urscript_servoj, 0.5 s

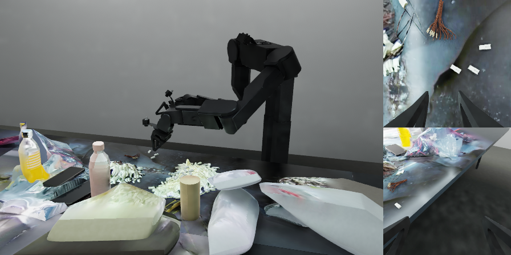R joints 3 6 -1 -112 -5 -1 43, 437 -236 126, 92 -2 -39, -1 -100 2, 99. L joints 60 -20 -81 75 65 16 -59, 536 32 71, 30 -23 -93, -64 -77 -1, 39. Camera 1005 1739 811, -33 -88 -34, -94 35 0
servoj([0.0485, 0.0977, -0.0194, -1.9597, -0.0798, -0.0147, 0.7441]) # right
rq_move(1) # right
servoj([1.0417, -0.3478, -1.4094, 1.3159, 1.1290, 0.2792, -1.0316]) # left
rq_move(156) # left

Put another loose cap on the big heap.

servoj([0.0493, 0.0935, -0.0155, -1.9580, -0.0745, -0.0165, 0.7424]) # right
servoj([0.9345, -0.0939, -1.3736, 1.1286, 1.0171, 0.3719, -0.8728]) # left
rq_move(155) # left
